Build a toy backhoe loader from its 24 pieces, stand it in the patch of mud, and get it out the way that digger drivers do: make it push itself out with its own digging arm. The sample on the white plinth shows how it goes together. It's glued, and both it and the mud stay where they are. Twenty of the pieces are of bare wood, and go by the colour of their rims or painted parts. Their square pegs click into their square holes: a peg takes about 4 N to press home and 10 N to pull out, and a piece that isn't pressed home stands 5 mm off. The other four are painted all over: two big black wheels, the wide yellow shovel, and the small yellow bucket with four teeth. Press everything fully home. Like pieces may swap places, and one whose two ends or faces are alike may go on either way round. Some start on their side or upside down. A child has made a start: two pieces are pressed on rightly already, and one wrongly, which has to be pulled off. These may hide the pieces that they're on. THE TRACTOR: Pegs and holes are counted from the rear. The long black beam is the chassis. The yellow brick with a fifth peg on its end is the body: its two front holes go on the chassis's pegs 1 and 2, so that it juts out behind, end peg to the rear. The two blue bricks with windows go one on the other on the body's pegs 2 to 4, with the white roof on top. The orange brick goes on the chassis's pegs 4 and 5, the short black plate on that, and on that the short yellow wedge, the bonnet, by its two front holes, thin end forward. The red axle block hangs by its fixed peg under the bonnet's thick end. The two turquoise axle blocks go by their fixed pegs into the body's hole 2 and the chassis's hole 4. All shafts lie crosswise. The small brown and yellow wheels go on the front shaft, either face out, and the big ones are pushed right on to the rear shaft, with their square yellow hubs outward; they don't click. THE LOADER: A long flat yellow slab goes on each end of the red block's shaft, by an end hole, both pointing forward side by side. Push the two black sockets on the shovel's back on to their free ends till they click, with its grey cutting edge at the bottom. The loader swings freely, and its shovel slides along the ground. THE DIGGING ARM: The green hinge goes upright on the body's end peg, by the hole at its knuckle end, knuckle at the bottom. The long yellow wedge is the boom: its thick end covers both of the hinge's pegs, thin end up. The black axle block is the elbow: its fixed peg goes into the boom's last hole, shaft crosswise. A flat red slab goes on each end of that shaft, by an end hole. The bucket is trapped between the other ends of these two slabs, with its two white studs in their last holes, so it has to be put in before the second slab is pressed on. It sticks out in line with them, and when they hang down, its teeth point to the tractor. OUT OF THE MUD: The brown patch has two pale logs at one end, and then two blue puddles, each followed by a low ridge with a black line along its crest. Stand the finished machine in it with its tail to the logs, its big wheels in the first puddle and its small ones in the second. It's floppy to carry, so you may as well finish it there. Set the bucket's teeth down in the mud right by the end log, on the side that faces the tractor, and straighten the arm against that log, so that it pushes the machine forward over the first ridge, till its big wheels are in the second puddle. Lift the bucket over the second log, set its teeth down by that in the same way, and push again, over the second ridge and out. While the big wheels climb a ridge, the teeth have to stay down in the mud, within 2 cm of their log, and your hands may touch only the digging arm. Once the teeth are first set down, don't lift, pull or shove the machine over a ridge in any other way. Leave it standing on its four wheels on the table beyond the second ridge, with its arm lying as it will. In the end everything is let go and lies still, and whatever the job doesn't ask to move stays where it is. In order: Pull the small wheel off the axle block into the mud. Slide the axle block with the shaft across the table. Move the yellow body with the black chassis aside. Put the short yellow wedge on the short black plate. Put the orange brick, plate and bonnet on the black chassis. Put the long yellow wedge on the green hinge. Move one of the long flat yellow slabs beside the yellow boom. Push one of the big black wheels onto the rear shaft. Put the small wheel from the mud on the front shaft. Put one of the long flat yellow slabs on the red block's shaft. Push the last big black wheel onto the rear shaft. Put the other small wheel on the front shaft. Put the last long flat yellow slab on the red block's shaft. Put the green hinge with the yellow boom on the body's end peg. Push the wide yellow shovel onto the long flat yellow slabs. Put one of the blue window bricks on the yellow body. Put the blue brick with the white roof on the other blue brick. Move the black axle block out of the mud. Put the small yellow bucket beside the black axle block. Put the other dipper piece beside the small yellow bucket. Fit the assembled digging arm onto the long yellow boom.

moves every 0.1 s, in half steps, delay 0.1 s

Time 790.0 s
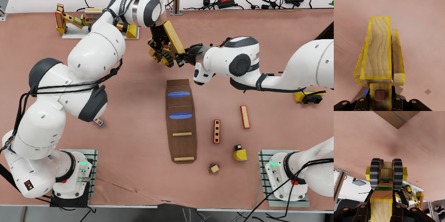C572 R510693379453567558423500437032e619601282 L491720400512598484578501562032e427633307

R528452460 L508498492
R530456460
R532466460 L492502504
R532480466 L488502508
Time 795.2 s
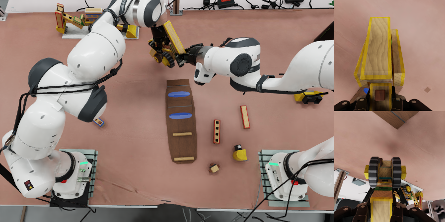C572 R510692378453567557423500436032e619601281 L492720399513598483578501562032e427633307

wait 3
R500500500
R500500498
R498500498
R498500500
R498502502
hold
R498504502
R498504504
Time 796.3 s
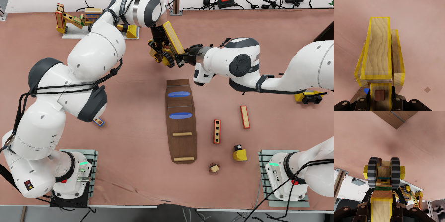C572 R509692378453567557423500436032e619601282 L492720399513598483578501562032e427633307

R496504504
R496506504
R496506506
R496506506
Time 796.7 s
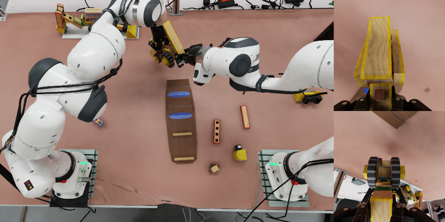C572 R509692378453567557423500436032e619601282 L492720399513598483578501562032e427633307

R496508506
R496508506
R496508506
R496508508
R494510508
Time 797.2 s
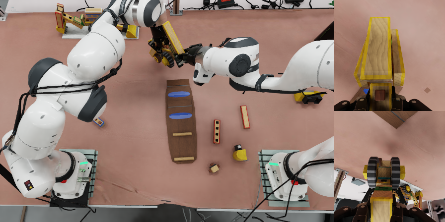C572 R509692378453567557423500436032e619601282 L492720399513598483578501562032e427633307

R494510508 L504498498
R494510508 L504498496
R496510508 L506496496
R496508508 L506496494
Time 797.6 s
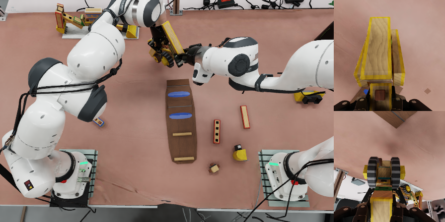C572 R508693378453567558423500436032e618601282 L491720399512598483578501562032e426633307

R498508506 L508496494
R498508506 L508496494
R498508506 L508496494
R498508506 L508496494
R498508506 L508496494
R498508506 L508496494
R498508506 L508496494
R500506504 L508496494
R500504502 L508496494
R502502500 L508496494
R504500498 L508496494
R506498496 L508496494
R506496496 L508496494
R508494494 L508496494
R510492492 L508496494
R512494492 L508496494
R514494494 L508496494
R514494494 L508496494
R514494494 L508496494
R514496494 L508496494
R512496494 L508496494
R512498496 L508496494
R512498496 L508496494
R510500498 L508496494
R510500498 L508496494
R510502498 L508496494
R508502500 L508496494
R508502500 L508496494
R508504502 L508496494
R506504502 L508496494
R506506502 L508496494
R506506504 L508496494
R504508504 L508496494
R504508506 L508496494
R504510506 L508496494
R502510508 L508496494
R502510508 L508496494
R502510508 L508496494
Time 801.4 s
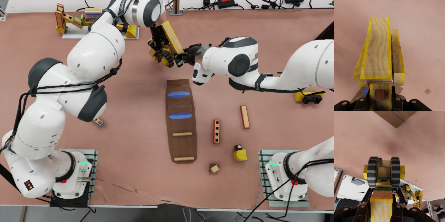C572 R508693378453567558423500436032e618602282 L491720399512598483578501562032e426633307

R502510508 L508496494
R502512508 L508496494
R502510508 L508496494
R502512508 L508496494
R502512508 L508496494
R502510508 L508496494
R502510508 L508496494
R502510506 L508496494
R504508504 L508496494
R506506500 L508496494
R506504498 L508496494
R508502496 L508496494
R508500494 L508496494
R510498492 L508496494
R512496490 L508496494
R512494488 L508496494
R514492484 L508496494
R514494486 L508496494
R512494486 L508496494
R512494488 L506496494
R512496488 L506496494
R510496490 L506496494
R510498490 L506496494
R510498490 L506496494
R510498490 L506496494
R510498490 L506496494
R510498490 L506496494
R510498490 L506496494
R510498490 L506496494
R510498490 L506496494
R510498490 L506496494
R512498490 L506496494
R514496488 L506496494
R518496486 L506496494
R520496486 L506496494
R520498486 L506496494
R518498488 L506496496
R516498488 L506496496
R516500490 L504496496
R516500492 L504496496
R514502492 L504496496
R514502492 L504496496
R514502492 L504496496
R514502492 L504496496
R514502492 L504496496
R514502492 L504496496
R514502492 L504496496
R514502492 L504496496
R514502492 L504496496
R516500490 L504496496
R520500490 L504496496
R522500488 L504496496
R524500488 L504496496
R524500488 L504496496
R522502490 L504496496
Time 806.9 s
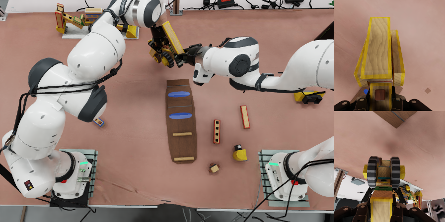C572 R509693378452567557423500436032e618601282 L492720399512598483579501562032e427633307

R520502490 L504496498
R520504492 L502496498
R518504492 L502496498
R518504494 L502496498
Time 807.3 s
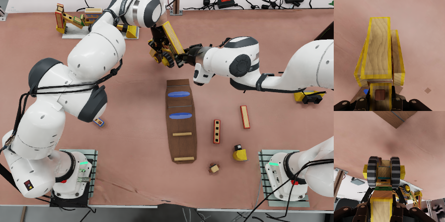C572 R509693378452566557423500436032e618601282 L492720399512598483579501562032e427633307

R518504494 L502496498
R518504494 L502496498
R518504494 L502496498
R518504494 L502496498
R518504494 L502496498
R518504494 L502496498
R518504494 L502496498
R518504494 L502496498
R520504492 L502496498
R522504492 L502496498
R526504490 L502496498
R528504490 L502496498
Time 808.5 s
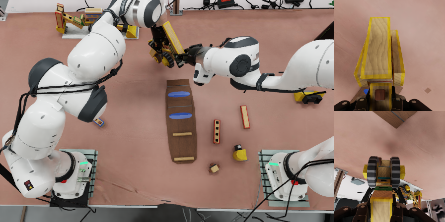C572 R509693378452566557423500436032e618601282 L492720399512598483579501562032e427633307

R526504490 L502496498
R526504492 L502496500
R524506494 L502496500
R524506494
R522508494
R522508496
R522508496
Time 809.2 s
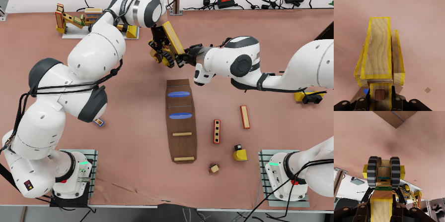C572 R509692378452566557424500436032e619601282 L492720399512598483579500562032e427633307

R522508496
R522508496
R522508496
R522508496
R522508496
R522508496
R522508496
R514504496
R508502498500502500490
R514486486
R520472476500500500490
R524468470
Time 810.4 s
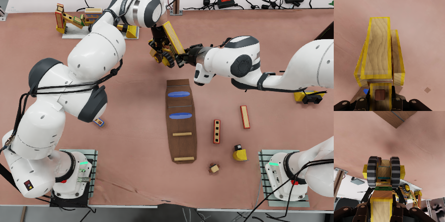C572 R509692378452566557423500436032e619601282 L492720399512598484579500562032e427633307

R528466464
R528468464 L496504500
R528474464 L490508504
R526482468 L486510506
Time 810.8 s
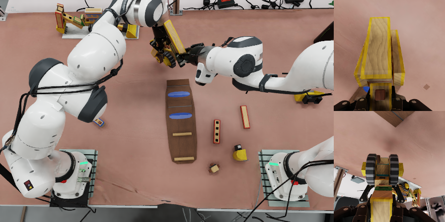C572 R510689377451565558423499436032e620600280 L494719398513598483579500561032e427633307

R524488472 L486510506
R522490476 L488508506
R522492478 L490506506
R520490478 L496504504
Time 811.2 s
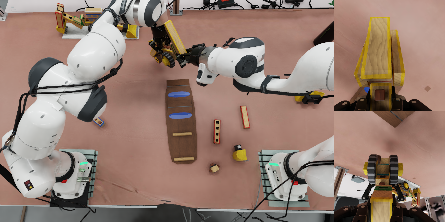C572 R511688375451565557424499435032e622600279 L493720398513598482578501562032e427633307

R520490480
R518492486
R514496494
R508500500
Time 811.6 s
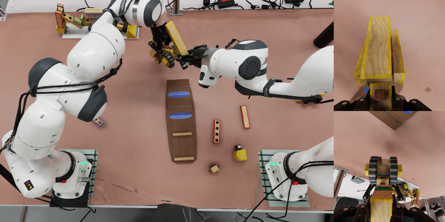C572 R513687372451566557424500435032e624599276 L492720398512598482578501562032e426633307

R500502504
R496504508
R494502508
R494502508
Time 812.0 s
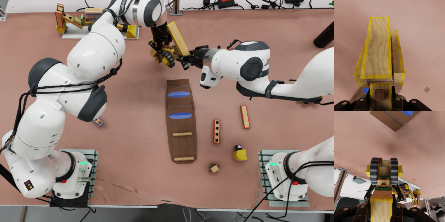C572 R514687372452566557423500436032e625598275 L492720399513598483578501562032e426633307

R494502506
R492502504
R492502504
R492502504
R494502506
R494502506
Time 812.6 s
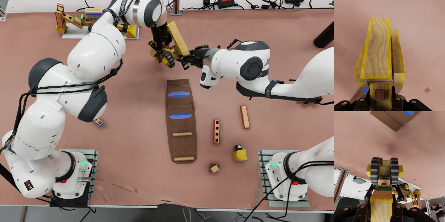C572 R514687372452566557423500436032e625598275 L492720399512598483578501562032e427633307

R494500504
R496500502
hold
hold
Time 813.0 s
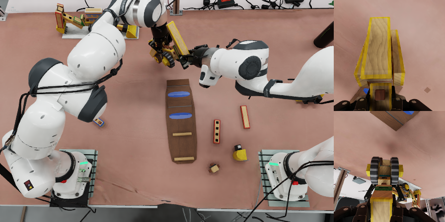C572 R513687373452566557423500436032e624598276 L492720399512598483578501562032e427633307

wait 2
R496498488506500500490 L498494498506502500490
R494498480510502500490 L496488498510502500490
R488496468520506502490 L490476492520506500490
R484494460528512502490 L484466486526508500490
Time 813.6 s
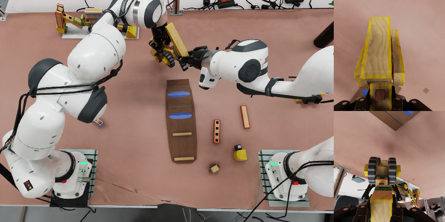C572 R513688371452565559424502435032e624598276 L493720400513598487579498561032e427631305

R479486446540516502490 L476452478534510502490
R475476436546516504490 L470446472538510504490
R483470446538512504490 L472456470528508504490
R497472446534510504490 L474460468526508502490
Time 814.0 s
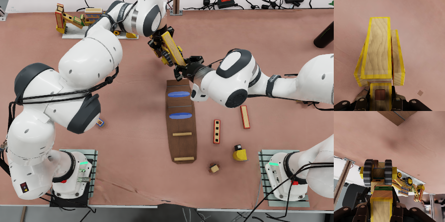C572 R507690364456555571420513441032e622598273 L492714400513599504581488557032e425622296

R508474456532508504490 L474466476524508502490
R514476462532508504490 L476468486526508502490
R510478466532508504490 L480466488524508502490
R508478470530506506490 L486466490522506502490
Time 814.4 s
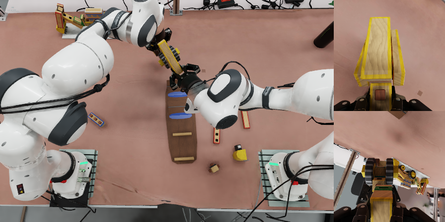C572 R505689358460544580418521447032e621598270 L489710397513598515583481552032e421614287

R506478476524504506490 L492468492518504502490
R504482490518502506490 L494470494516502502490
R502486502514502506490 L498472498514500502490
R500488510512500506490 L500474500512500502490
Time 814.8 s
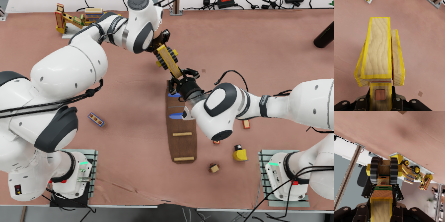C572 R504688354462537585416525451032e620598268 L487708395513597522585478548032e418611283

R498492512510500506490 L502474502512500500490
R494496514508500504490 L502474504510500500490
R494494512508500504490 L502476504508498500490
R494490510508498506490 L502476504508498502490
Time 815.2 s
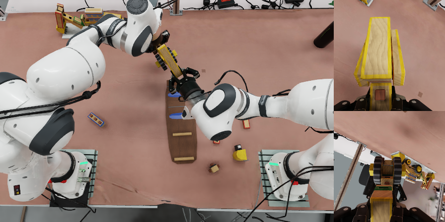C572 R505689356463535586416526452032e620598269 L487708395513596525585476546032e417609282

R494488508508498506490 L504476506508498502490
R494488506506498506490 L506476506506498500490
R496488506506498506490 L508476506506498500490
R496488506506498506490 L506480504
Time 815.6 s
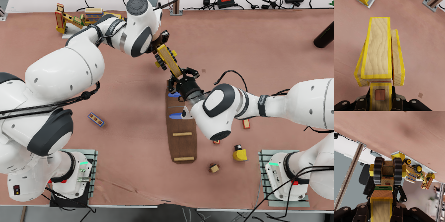C572 R504689356462535586416526452032e619598269 L486707395513596526585476546032e416609282

R498490506506500504490 L506484504
R498494502 L504492502
L504498502
hold
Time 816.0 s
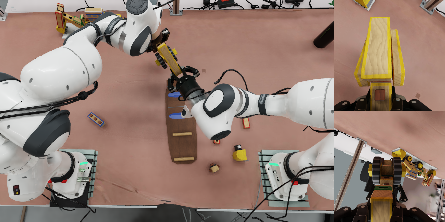C572 R504687357462532587416526453032e619598269 L487704395513595528585475546032e415608281

L502504502
L502504502
L502504502
L502502502
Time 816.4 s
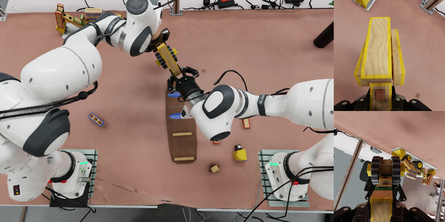C572 R504687356461532587416526453032e619598269 L487704395513595528585475546032e415608281

L500502504
L500502504
L500502504
R498504508 L500502504
R494508514 L500502504
R494508514 L500502504
R492510516 L500502504
R490510518 L500502504
R488508518498502502490 L500502504
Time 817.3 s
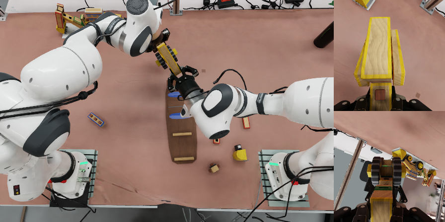C572 R503688358461531587416526453032e618599270 L487704395513595528585475546032e415608281

R490506516
R490506516
R492506516
R494504514
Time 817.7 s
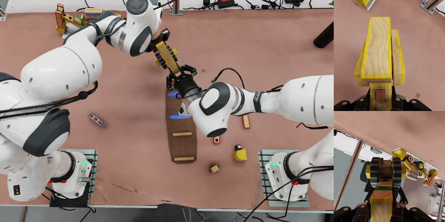C572 R502689360462532587415526454032e616600272 L487705395513595528585475546032e415608281

R494504512
R496502510
R496500506
R498500504
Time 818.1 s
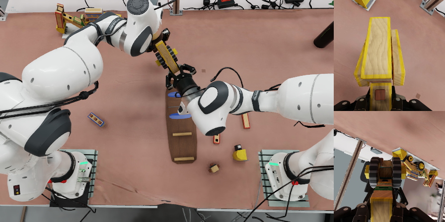C572 R502690361462532587415526454032e615600272 L487705395512595528585475546032e415608282

R498500504
hold
hold
hold
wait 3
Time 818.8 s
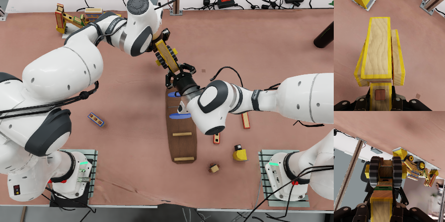C572 R501690362462531587415525454032e615600273 L487705395512595528585475546032e415608282

hold
hold
hold
hold
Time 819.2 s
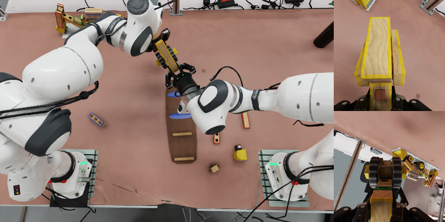C572 R501690362462532587415525454032e615600273 L487705395512595528585475546032e415608282

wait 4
R500502498
R500502500
hold
R500502502
R500502504
R498502504
R498502504
R496502504
R496502506
R496502506
R498502506
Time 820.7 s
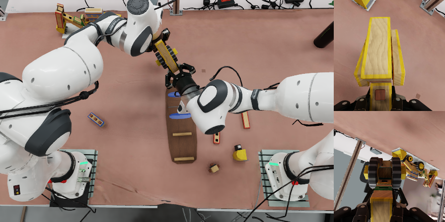C572 R501690362462532587415525454032e614600273 L487705395512595528585475546032e415608282

R498502506
R496502506
R496502506
R496502506
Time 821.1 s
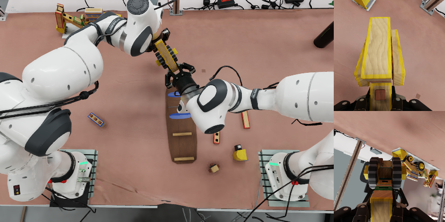C572 R501691363462532587415525454032e614600273 L487705395512595528585475546032e415608282

R496502506
R496502504
R496502504
R496502504
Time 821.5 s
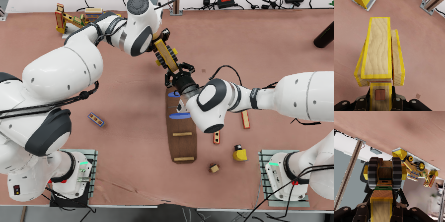C572 R501691364462532587415525454032e614601274 L487705395512595528585475546032e415608282

R496502504
R496502506
R496502504
R498502504 L502500496
R498502502 L504500496
L504500496
L504500496
L504500496
L504500496
L504500496
R498504506 L506500492
R498504510 L510498488
R498504514 L512498486498502498490
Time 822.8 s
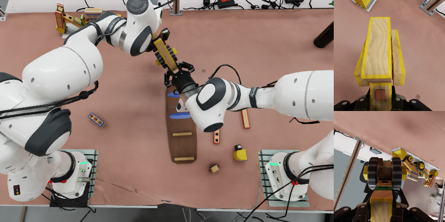C572 R500691365462532587415525453032e613601274 L487705396512595528585475546032e415608282

R498504516 L514498482
R498504518 L516496480
R498504522502504500490 L518496476496502496490
R498506526 L522494472496502496490
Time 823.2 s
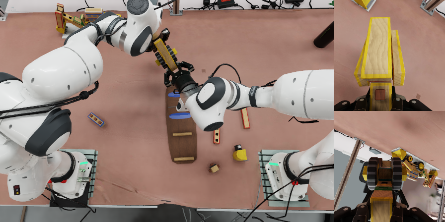C572 R500691365461532587415525453032e613601275 L487705396512595528585475546032e415608282

R496506530 L524494468494502496490
R498506532 L528492464494504496490
R500506534 L532492460494504494490
R500506534 L534492458494504494490
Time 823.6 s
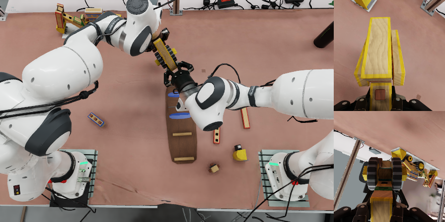C572 R499691365461532587415525453032e612601275 L486705396512595528585476546032e415608282

R502506532 L534492458494504494490
R502506532 L534492458494504494490
R502506532 L536492458494504494490
R502504528 L530492466494504496490
R500504524 L526494470496502496490
R500504522 L522494474
R500502518 L520496478
R500502514500502500490 L516496484498502498490
R500502510 L512496488
R502502510 L512496488
R500502508 L510498490
R500502506 L508498494500500498490
R500502506 L508498494
R500502506 L510498494
R500502506 L510498494
R500502506 L510498494
R500502506 L510498494
R500502506 L510498494
R500502506 L510498494
R502502506 L510498494
R502502510 L514496488
R502502514 L518496482498502498490
R502504520 L522494478
R502504524502504498490 L526494472496502496490
R502504528 L530492466496502496490
R502506532 L534492462494504496490
R502506536 L538492456494504494490
R502508540502506498490 L542490450492504494490
R502508544502506498490 L547490444492504494490
R502508548502506498490 L551488439490506492490
R502508548502506498490 L551488439490506492490
R502508548502506498490 L551488439490506492490
R504508548502506498490 L551488439490506492490
R504508546502506498490 L551488439490506492490
R504508538502506498490 L543490448492504494490
R502506532 L536492458494504494490
R502506530 L532492462494504496490
R502506526502504498490 L528494468496504496490
R502504522 L526494472
R502504518 L522496478498502498490
R502504514 L518496482
R502504514 L518496484
R502502510500502500490 L514496488
R502502508 L512498492500502498490
R502502508 L512498492
R502502508 L512498492
R502502508 L512498492
R502502508 L512498492
R502502508 L512498492
R502502508 L512498492
R502502508 L512498492
R502502508 L512498492
R502502514 L516496484
R502504518 L522496478498502498490
R502504524502504498490 L526494470496502496490
R502506528 L532494464496504496490
R504506532 L536492458494504494490
R504506538502506498490 L542490450492504494490
R504508542502506498490 L547490444492506494490
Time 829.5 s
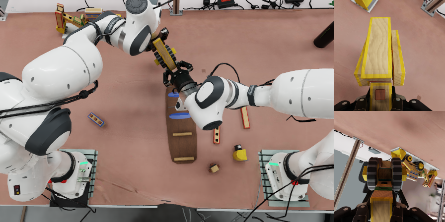C572 R499692366461532586415525453032e612602275 L485705396512595528585476547032e415608282

R504508548502506498490 L553488439490506492490
R503508552502508498490 L557488431490506492490
R503510558502508498490 L563486425488506490490
R505510562504508498490 L567484419488508490490
R505510566504510498490 L573484411486508490490
R505510566504510498490 L573484411486508490490
R505510566504510498490 L573484411486508490490
R505510566504510498490 L573482411486508490490
R505510566504510498490 L573482411486508490490
R505508556502508498490 L561486427490506492490
R504506546502506498490 L551488441492506492490
R504506540502506498490 L545488446492506494490
R504506534 L538490456494504494490
R504504530 L534492462496504496490
R504504526502504500490 L528492468496504496490
R502504522 L526494472
R502502518 L522494478498502498490
R502502518 L522494478
R502502514 L518494484
R502500512 L514494488
R502500510502502500490 L512496490500502498490
R502500510 L512494490
R502500510 L512494490
R502500510 L512494490
R502500510 L512494490
R502500510 L512494490
R502500510 L512494490
R502500510 L512494490
R502500510 L512494490
R504500508502502500514 L512494490
R504498506502502500512 L512494490
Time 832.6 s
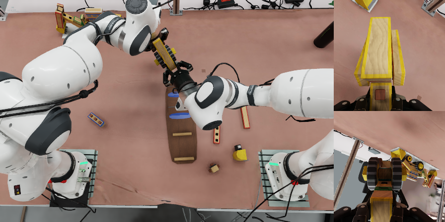C572 R499692366461532586416525453032e612602275 L485705396512595528585476547032e415609282

R504498506502502500512 L512494490
R504498504502502500507 L512494492
R508496492 L500492502
R510492480 L490490510
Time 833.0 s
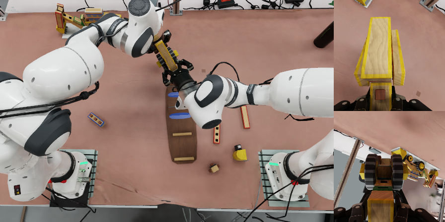C572 R499692367461532587415525453044e611602276 L488706394513595527586476545032e415608282

R518484460 L486492512
R529478444 L486496510
R539472432 L490500506
R547468422 L494502502
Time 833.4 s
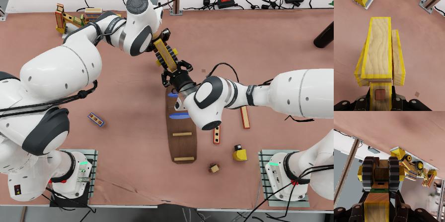C572 R498692366461532586416525452044e611602275 L488704395514595527585475546032e415608282

R561470435 L498504502
R572474451
R596476471
R616478485500506500500
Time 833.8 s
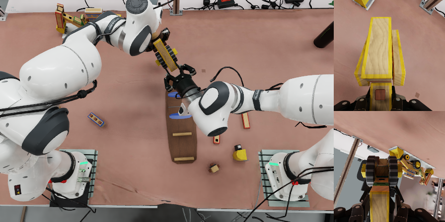C572 R501689359459531586416525451044e617599271 L487704395513595527585475546032e414608282

R604482491
R612480493 L498504498
R620478495502504502500 L498504498
R626478493
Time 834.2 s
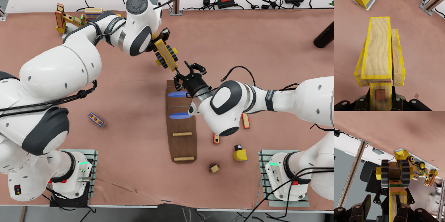C572 R512688360460531586416525452044e624597268 L487704395513595528585475547032e414608282

R630478489
R632476483
R632476479
R632476475
